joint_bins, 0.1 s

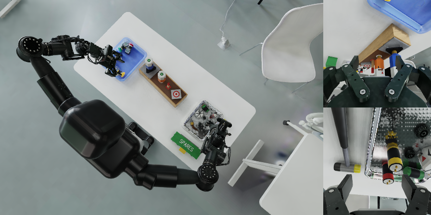R joints 66 -50 -13 66 -75 22 0, 462 -392 79, 48 7 -87, -18 98 -2, 79. L joints -117 71 57 -106 101 -8 -29, 324 260 207, 30 -50 -81, 86 51 0, 78. Camera 143 -203 1316, 14 11 -98, 65 -76 0

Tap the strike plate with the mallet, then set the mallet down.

128 127 128 126 129 130 128 232 128 128 128 128 128 128 128 230
